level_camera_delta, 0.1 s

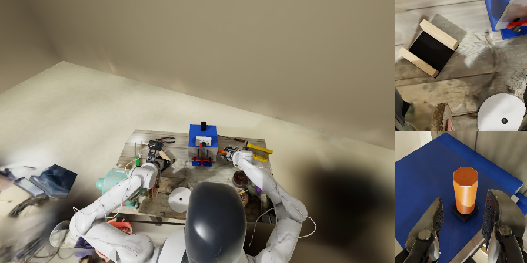R 208 988 666, -29 67 69, -2 71 -70, 41. L -176 837 517, 18 60 78, 98 -2 -21, 120. Camera 1106, 2 76 65, 100 -2 0

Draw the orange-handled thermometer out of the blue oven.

R498507504500500500499
